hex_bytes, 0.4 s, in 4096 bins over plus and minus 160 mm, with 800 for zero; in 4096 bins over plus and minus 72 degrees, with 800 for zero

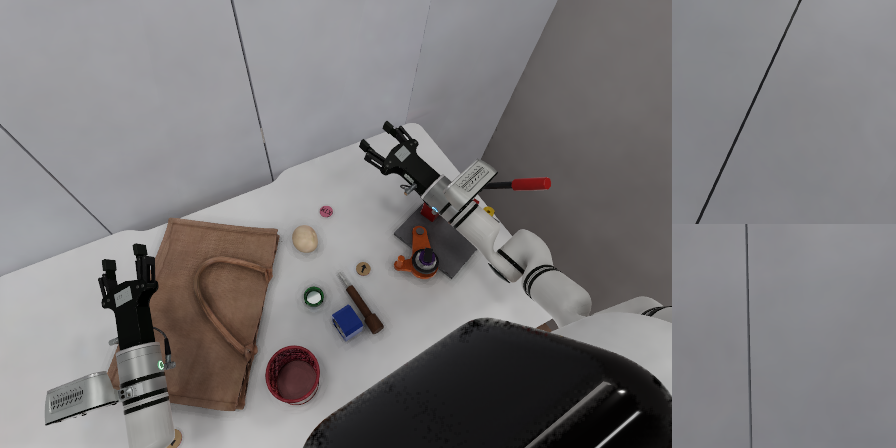R 80 540 506, -70 -18 70, 70 1 71, 59. L -330 545 253, -31 -20 93, 88 -44 20, 59. Camera 776, 0 86 51, 100 0 0

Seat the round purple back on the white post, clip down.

7FE7497737A75DA85E000731A8967A8A46B251D000
